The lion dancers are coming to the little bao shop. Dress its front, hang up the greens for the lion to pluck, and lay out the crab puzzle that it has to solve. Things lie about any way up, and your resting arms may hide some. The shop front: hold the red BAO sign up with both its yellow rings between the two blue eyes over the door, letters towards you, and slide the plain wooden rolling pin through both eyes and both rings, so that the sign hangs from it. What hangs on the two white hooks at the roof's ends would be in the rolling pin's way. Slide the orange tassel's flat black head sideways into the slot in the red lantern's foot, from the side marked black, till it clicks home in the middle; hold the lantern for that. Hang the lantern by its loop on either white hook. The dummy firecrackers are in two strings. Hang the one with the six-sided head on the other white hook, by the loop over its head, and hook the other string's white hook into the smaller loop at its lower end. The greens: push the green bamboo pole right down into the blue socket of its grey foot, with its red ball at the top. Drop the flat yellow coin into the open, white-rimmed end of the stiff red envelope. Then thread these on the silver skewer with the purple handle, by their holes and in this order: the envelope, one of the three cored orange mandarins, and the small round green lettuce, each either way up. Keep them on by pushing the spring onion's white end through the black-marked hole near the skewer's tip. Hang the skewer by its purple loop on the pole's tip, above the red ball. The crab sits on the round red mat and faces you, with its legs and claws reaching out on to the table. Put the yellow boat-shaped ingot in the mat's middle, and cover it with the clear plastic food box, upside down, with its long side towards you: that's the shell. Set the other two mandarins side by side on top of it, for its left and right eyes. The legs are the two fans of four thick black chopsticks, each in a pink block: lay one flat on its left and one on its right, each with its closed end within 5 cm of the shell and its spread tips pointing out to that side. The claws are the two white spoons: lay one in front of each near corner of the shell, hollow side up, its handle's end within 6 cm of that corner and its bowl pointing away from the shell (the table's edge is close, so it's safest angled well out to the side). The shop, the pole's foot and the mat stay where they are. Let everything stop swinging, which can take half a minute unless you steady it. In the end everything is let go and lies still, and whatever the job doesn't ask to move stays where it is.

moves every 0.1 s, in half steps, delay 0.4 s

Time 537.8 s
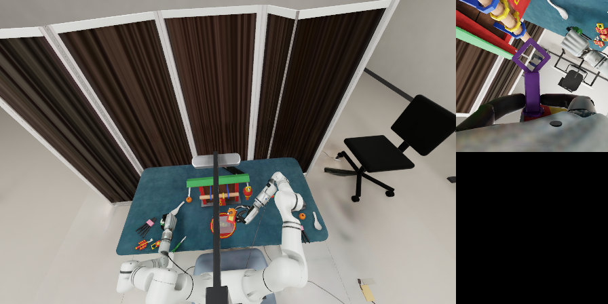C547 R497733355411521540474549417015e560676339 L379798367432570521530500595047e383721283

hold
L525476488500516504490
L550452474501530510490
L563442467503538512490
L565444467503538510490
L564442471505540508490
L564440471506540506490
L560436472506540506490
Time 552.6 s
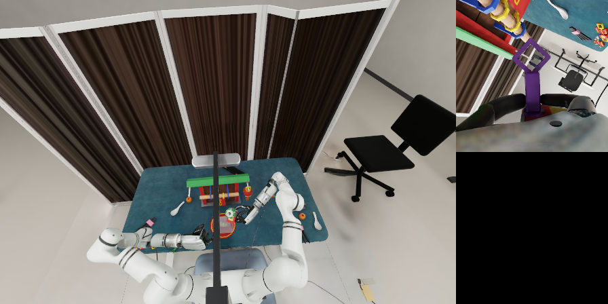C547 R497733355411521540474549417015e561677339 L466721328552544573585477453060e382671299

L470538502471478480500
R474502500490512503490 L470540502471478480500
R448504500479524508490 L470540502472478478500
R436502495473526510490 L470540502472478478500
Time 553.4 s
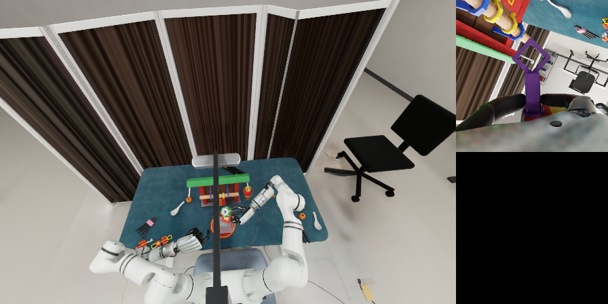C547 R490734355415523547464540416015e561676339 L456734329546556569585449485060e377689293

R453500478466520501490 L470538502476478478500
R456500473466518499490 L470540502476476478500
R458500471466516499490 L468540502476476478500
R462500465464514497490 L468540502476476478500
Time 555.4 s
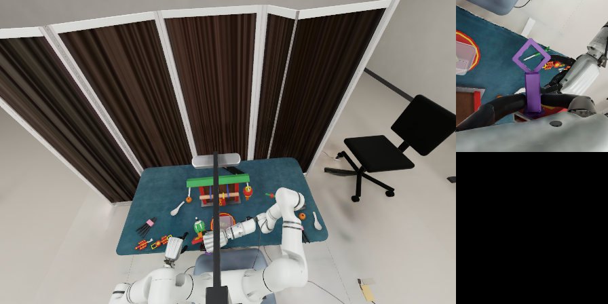C547 R461735317449584519425468442015e558669338 L428770330549569554507436576060e384724264

L466540501482472477500
L468540502484472477500
L468540504484470477500
L468540502484470477500
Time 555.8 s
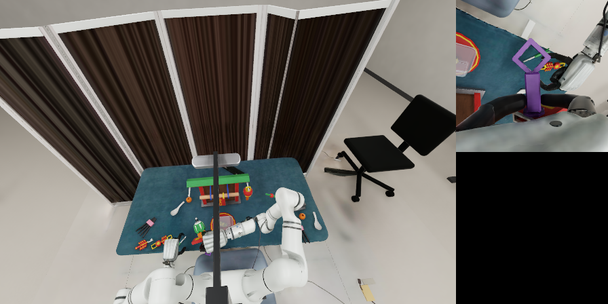C547 R461735316450584519425468443015e558668338 L421779330551567554479449583060e387727259

L468540502484470477500
L468542502484470479500
L468542504484470477500
L470538502486472479500
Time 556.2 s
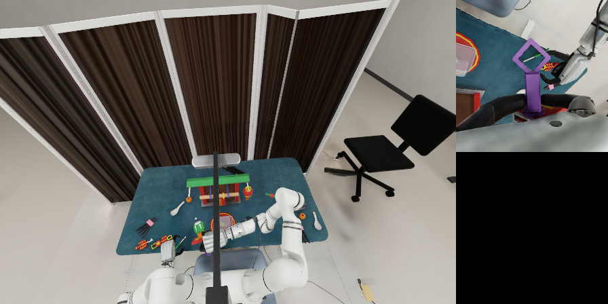C547 R461735316449584518425468442015e558668338 L415787330551565557455464582060e389730257

L474530502489476483500
L480524502491480485500
L490514501495490492500
L492512501496492494500
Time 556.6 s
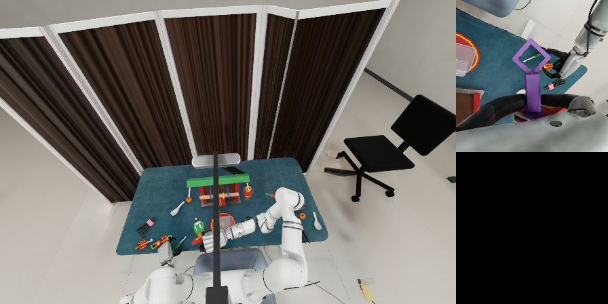C547 R461735316449584518425468442015e558668338 L409795330549564559436480574060e391731255

L490512501496490494500
L490512501496490494500
L492510501496492494500
L492508501496492494500
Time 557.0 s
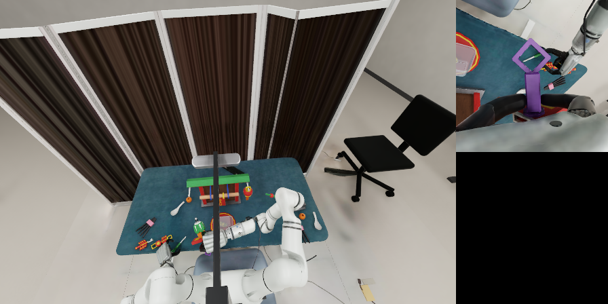C547 R461735316449584519425468442015e558668338 L406799330547564561427490567060e392732255

L492508501496492494500
L492510503496492496500
L496506502498494496500
hold
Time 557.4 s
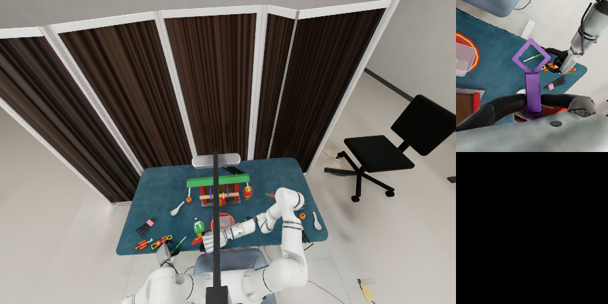C547 R461735316449584519425468442015e558668338 L404802330546563562422495563060e393732255

hold
hold
hold
hold
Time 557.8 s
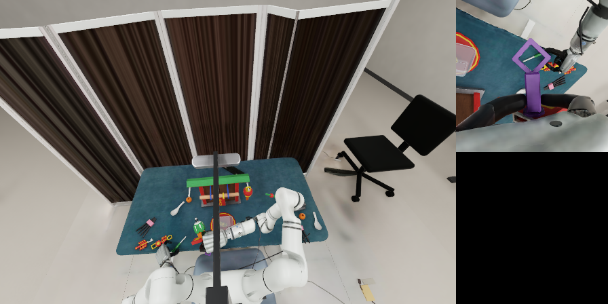C547 R461735316449584519425468442015e558668338 L403803330545563563420498560060e393733255

hold
L502512506500500500461
L505526510500500502461
L507530511500500502482
L507522511
L505518508
L504510506
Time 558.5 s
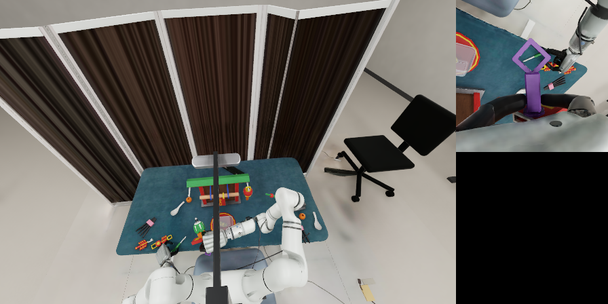C547 R461735316449584519425468442015e558668338 L403805331545563563419498559034e394734255

L504508504
L502510504
L502512506
L502512506
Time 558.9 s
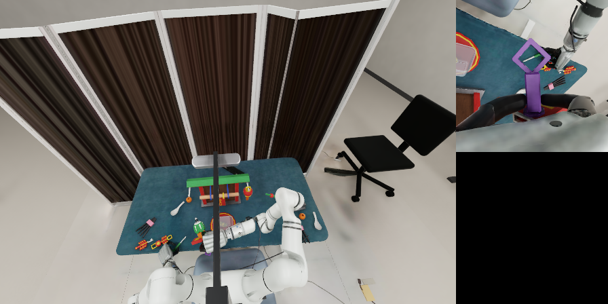C547 R461735316449584519425468442015e558668338 L404809333545563564419498559023e397737257

L504512506
L502508504
hold
hold
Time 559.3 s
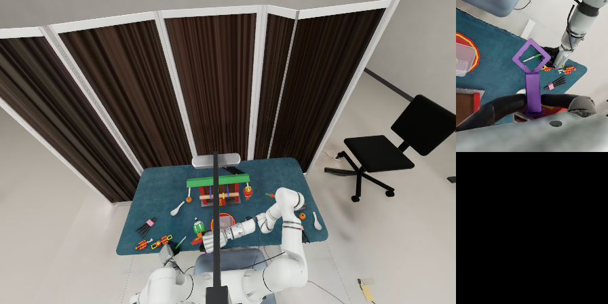C547 R461735316449584519425468442015e558668338 L405811333545563564419498559023e398738258

hold
hold
hold
L500500500500500500477
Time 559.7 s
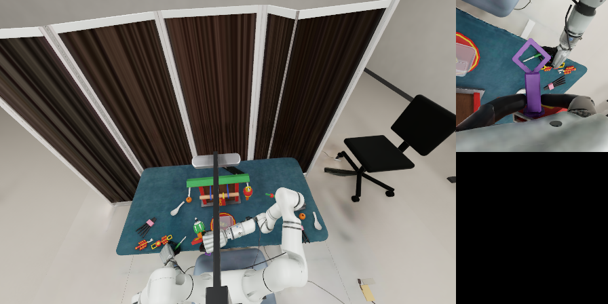C547 R461735316449584519425468442015e558668338 L405812334545563564419498559023e399739259

L500500500498500500477
L500500500498500500494
L500500500500500500494
L500500500500500500494
L500486498
L500474498
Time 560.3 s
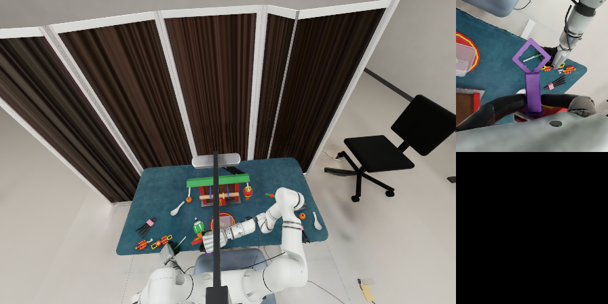C547 R461735316449584519425468442015e558668338 L405812334545563563419498559011e399739259

L492454493
L491442491
L491462491
L494488496
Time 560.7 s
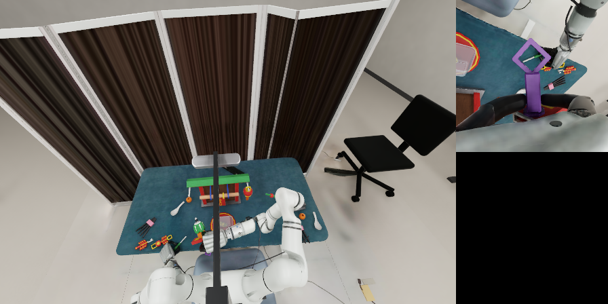C547 R461735316449584519425468442015e558668338 L405810334545563563420498559011e397737258

hold
hold
hold
L512478503505512492494
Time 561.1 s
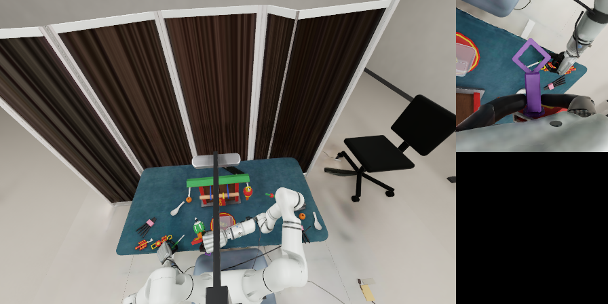C547 R461735316449584519425468442015e558668338 L404802333545563563419498559011e393733256

L523456508511526483494
L527446510513532481494
L529448510511532481494
L531448510511532481494
L531448510511534481494
L531448510511534481494
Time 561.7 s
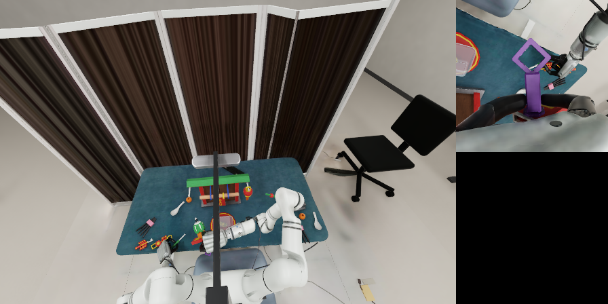C547 R461735316449584519425468442015e558668338 L408795334559554560428502569011e387726257

L531448510513534481494
L531448510513532483494
L529450508513532483494
L531448510513534481494
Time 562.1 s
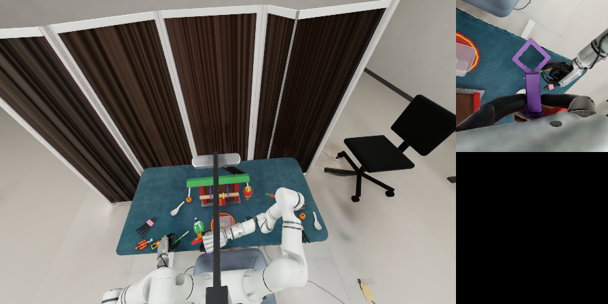C547 R461735316449584519425468442015e558668338 L414784337579537549445505583011e379715260

L531450510513534483494
L531448510513532483494
L531448510513532483494
L531448510513532483494
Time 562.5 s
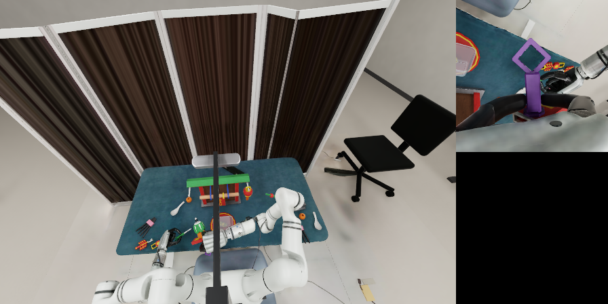C547 R461735316449584519425468442015e558668338 L419774339591521536462504593011e375708265

L531448510515532481494
L531448510515532481494
L535448509515532481494
L535448509513532481494
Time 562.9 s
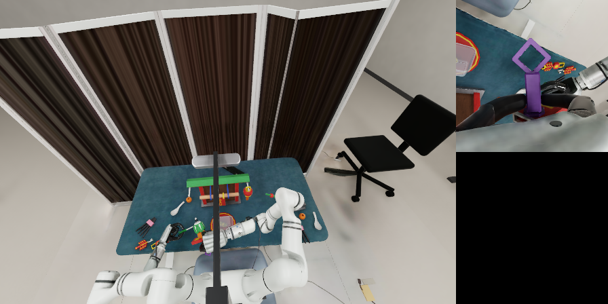C547 R461735316449584519425468442015e558668338 L425764341599504516484499599011e374704273

L535448511514532479494
L535446511516532479494
L535444511516532479494
L533444511516532479494
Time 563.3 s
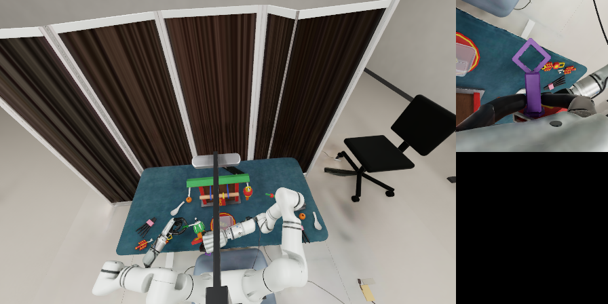C547 R461735316449584519425468442015e558668338 L431753343599489495504491599011e376705281

L535446511516532479494
L524468506511520487494
L512490501504506496494
hold
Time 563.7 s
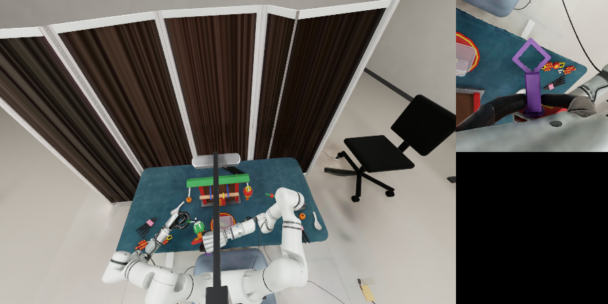C547 R461735316449584519425468442015e558668338 L437741346591474469526478594011e379708291

hold
hold
hold
R500500500505506492490 L504500498502502498494
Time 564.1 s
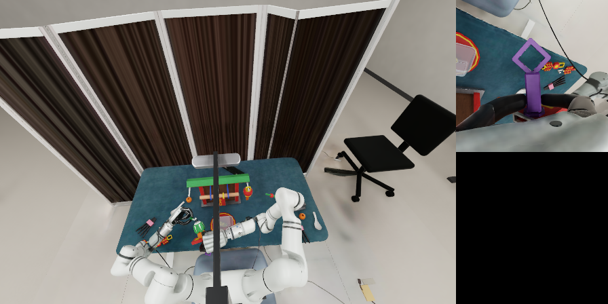C547 R461735316449584519425468442015e558668338 L441737347587471460532473591011e382711296

R500500500509514485490 L508498497502504494494
R500498494505510488490 L508496497502504494494
R503498492503508486490 L506496498
R500500498507512482490
R500498494505508488490
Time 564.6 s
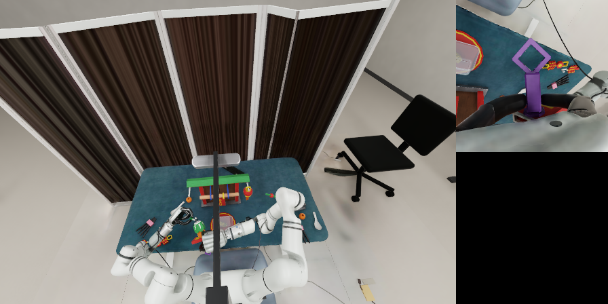C547 R461735317453585523422472444015e558666337 L441737347587470460532472590011e383711296

R501500492
hold
hold
hold
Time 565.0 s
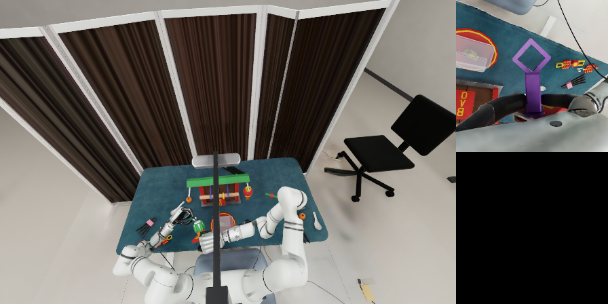C547 R461735316464588530415483450015e558660335 L441736346586469459533471590011e383712296

L500498500
L500496498
L502492498
L502492496
L502494498
L500496498
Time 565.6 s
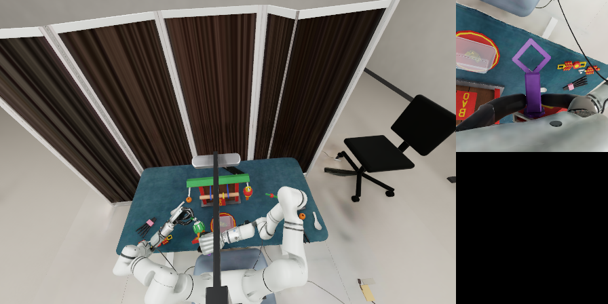C547 R461735316465589530415483450015e558659334 L442736346585469458533470590011e383712296

L500496498
L500496498
L500496498
L500498498
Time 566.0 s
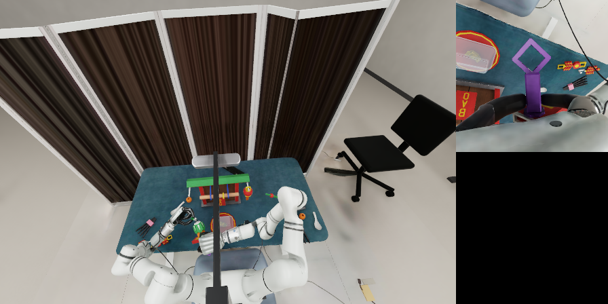C547 R461735316465589530415483450015e558659334 L443734346585469458533470590011e383711296

L500498496
L500496496
L502494494
L502494494
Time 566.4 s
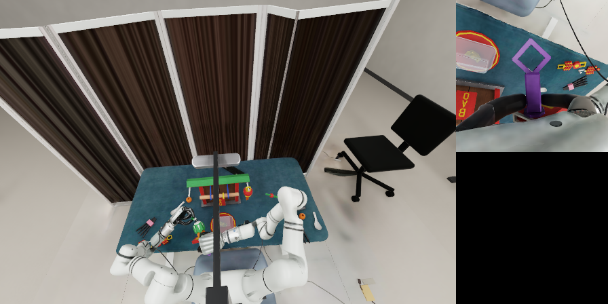C547 R461735316465589530415483450015e557659334 L443733345585469458533470589011e382709296

L502494494
L503492492
L500496494
hold
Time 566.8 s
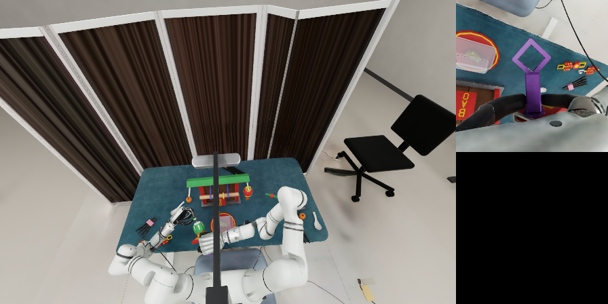C547 R461735316465589530415483450015e557659334 L444732345585469458533470589011e381708296

L498504500
L498504500
L498504500
hold
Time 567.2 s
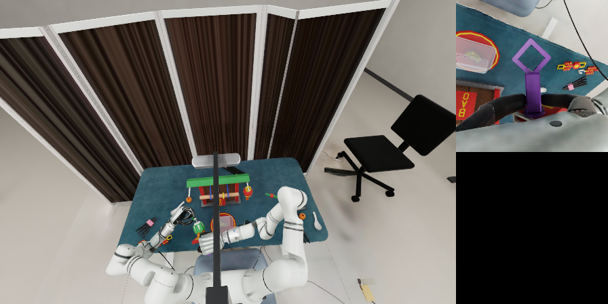C547 R461735316465589530415483450015e557659334 L445730344585469458533470589011e380706295

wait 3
L502496496498498502494
L505490492496498502494
L507488490
L507488492
L507490492
L507490492
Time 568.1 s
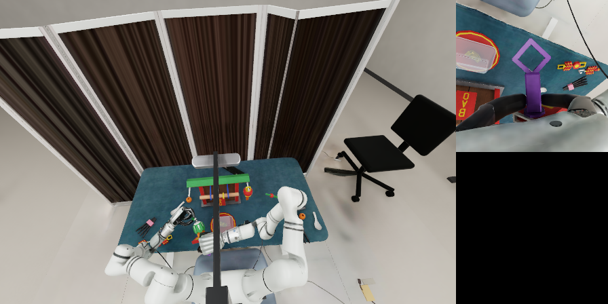C547 R461735316465589530415483450015e557659334 L445729343586469460532472590011e380704295

L507488492
L507488492
L507488492
L507488492
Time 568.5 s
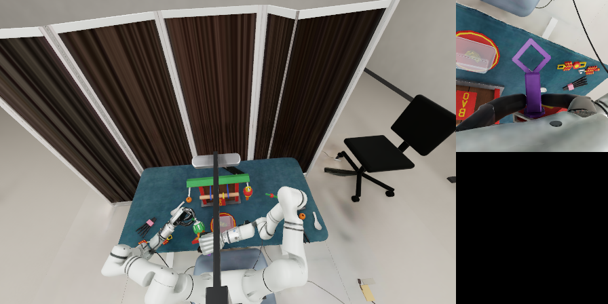C547 R461735316465589530415483450015e557659334 L446727342586469460532472591011e379701294

L504494496
hold
hold
hold
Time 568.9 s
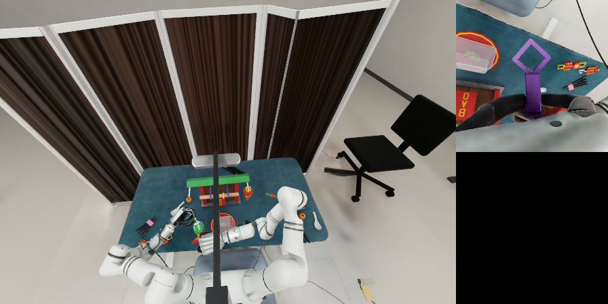C547 R461735316465589530415483450015e557659334 L447725340586469460532472591011e378699294

L502500498500500498521
L502500500500500498521
L500500500500500500513
L498498502500500500505
hold
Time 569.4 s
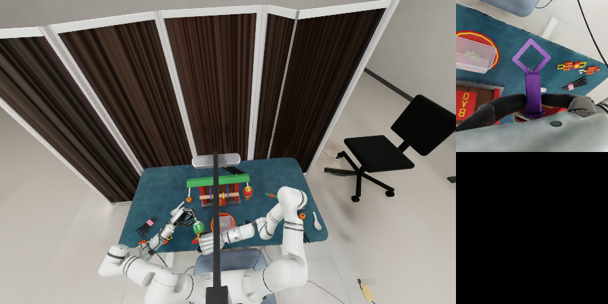C547 R461735316465589530415483450015e557659334 L447725340586468460532472591011e378699294

hold
hold
hold
hold
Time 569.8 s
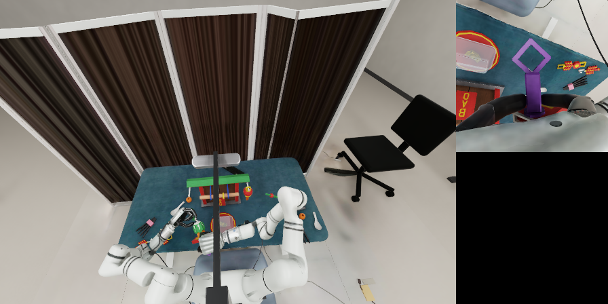C547 R461735316465589530415483450015e557659334 L447725340586468460533472590021e378698293

L475492512500496504500
L448484526497492508500
L442484530499492510500
L448512526497486516500
L454538525494480522500
L464540519493482518500
R507498515514496501490 L464540519493482516500
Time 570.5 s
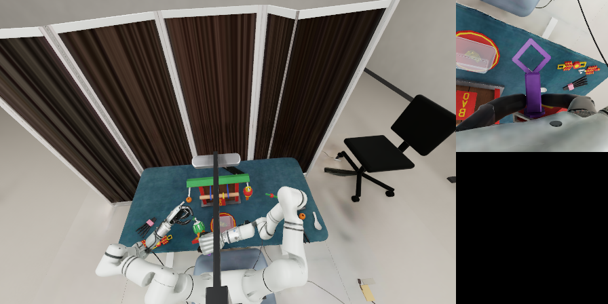C547 R461735316465589530415483450015e557659334 L441723343588470462531474592021e377695293

R512496527526492502490 L460548525493478519500
R512498531522494502490 L464542521493480516500
R512498531524494502490 L468540520493480516500
R513498535528492502490 L464548523493478518500
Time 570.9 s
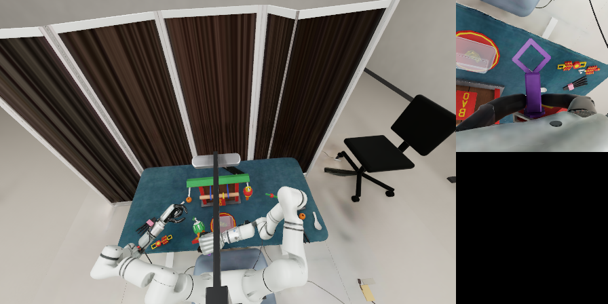C547 R461735316464588531416484449015e558659334 L433728348594480473523480595021e376692290

R512498531524494502490 L466542522493480514500
R514498533524496502490 L470544522495480514500
R517496537528494502490 L470552524493478516500
R515498535524496502490 L472546522493480512500
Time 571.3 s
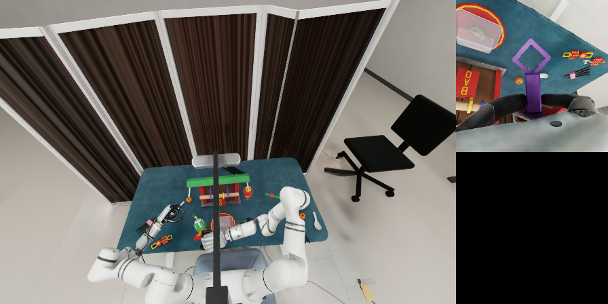C547 R464734322460581544419492442015e560657333 L426737353599492488511486598021e375691288

R515498535524496504490 L472546524493478512500
R517498537528494504490 L470554528493476514500
R517498535524496504490 L474548524493478512500
R519496536524496504490 L474548524493478512500
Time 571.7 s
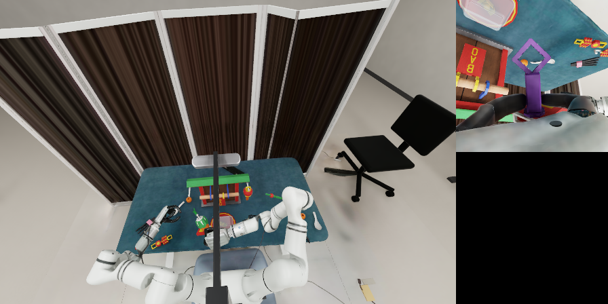C547 R467733329457570557422504437015e562656332 L418748358600505504496491600022e374693286

R521496538528496504490 L472552528493476512500
R520498534524498502490 L476548522493478510500
R520496532524496502490 L478548522493478510500
R522492534528494504490 L472554528493474512500
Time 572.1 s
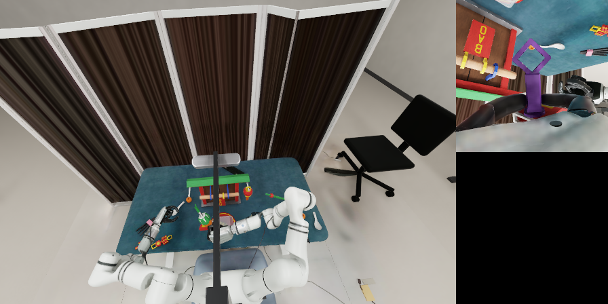C547 R470733335452557567425513435015e564657331 L413758364597516519482493598022e375696286

R520496532524498504490 L476546522493478508500
R520496532524498504490 L478544522493478508500
R522494534528496504490 L472552528491474511500
R518494529522496504490 L478542522493478508500
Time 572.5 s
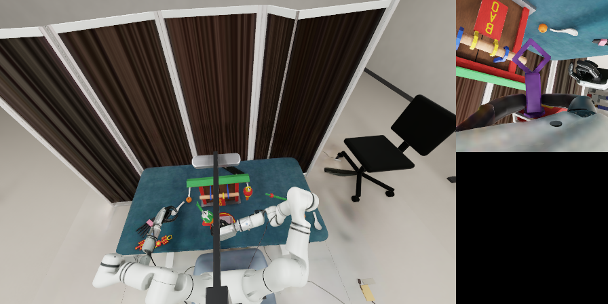C547 R473732340448544574427522436015e567657331 L407767368591526532468494595022e375700286

R520494528524496504490 L478542524493476508500
R522490530532496504490 L472550530491472511500
R518496523522500502490 L482536523494478506500
R518492523524498504490 L480536523495478508500
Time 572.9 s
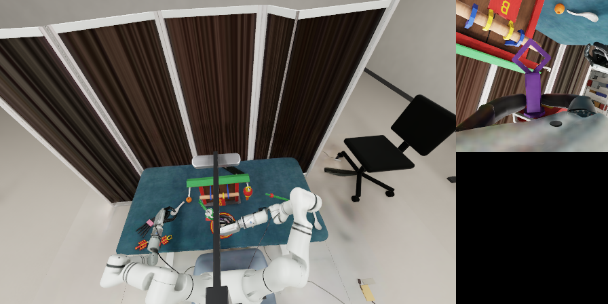C547 R477731346445528579428532438015e570659330 L402777373582535545454496589022e378707287

R522486528532496504490 L470546528493472512500
R516492523522498504490 L484532521494478506500
R517490519522498504490 L484532521494478506500
R520488522532498504490 L470542528491470511500
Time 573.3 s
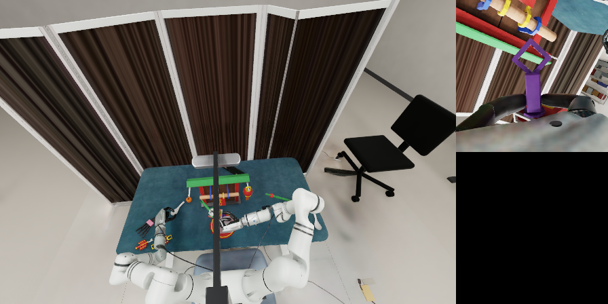C547 R481729351442511581429542443015e572660330 L397785378571544555440496580022e381714290

R526488526538498503490 L472552530487466511500
R524486526536498503490 L476548530487466509500
R515490517522500504490 L489530519494478504500
R515490513522500504490 L502512506498492500500
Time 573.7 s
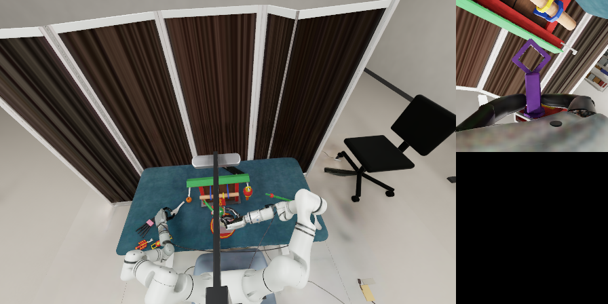C547 R484727355440493580429550451015e575662329 L391793382556553564427494569022e387721294

R519486513532500502490
R525486518536502501490
R527488518536502501490
R517494513522502502490
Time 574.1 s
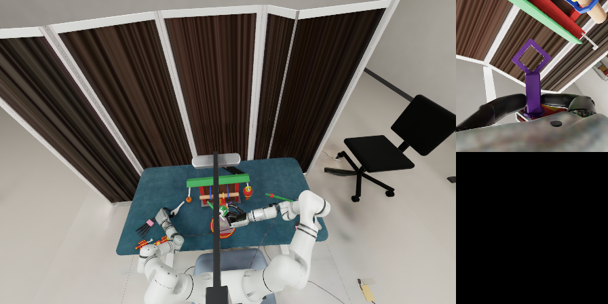C547 R488725359439474575429559462015e579664328 L386801387541560569417494555022e397728301

R515496511518502501490
R514492507524502500490
R517494509522504500490
R510496507510504501490
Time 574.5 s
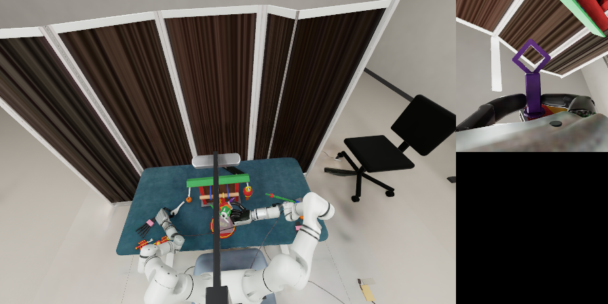C547 R492722361439456566428566477015e583666326 L386801387540560569416494554022e397728301

R508498507508502501490
R510498505514502499490
R514500505516502499490e519510489
R514500507514504499490
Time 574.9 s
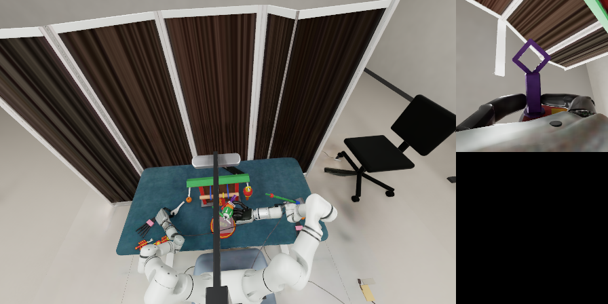C547 R495721362440447560428568488015e585667325 L386801387540560569416494554022e397728301

R512498507514504499490
R506498504506502500490
hold
hold
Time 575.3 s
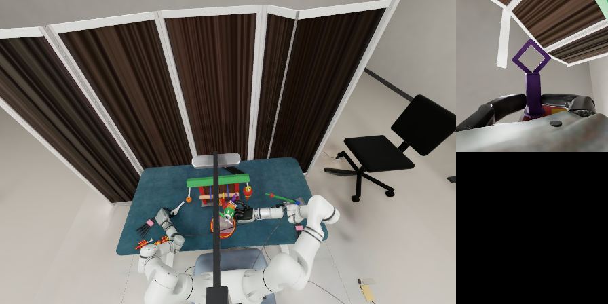C547 R497721363440442554428570496015e587669324 L386801387540560569416494554022e397728301

hold
hold
R514500505516504497490
R527502508533506494490
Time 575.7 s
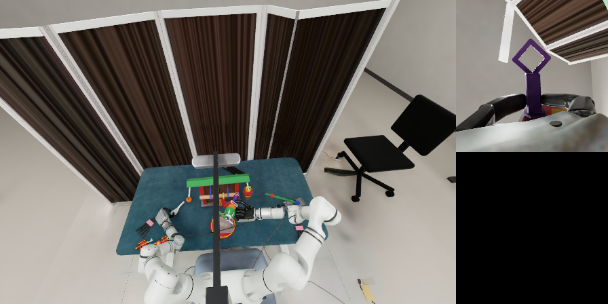C547 R498720364440439552428570499015e589670322 L386801387540560569416494554022e397728301

R539512513535510493490
R541514515535510491490
R545520517533512488490
R549524518533512488490
R555532520531514486490
R558538522529516482490
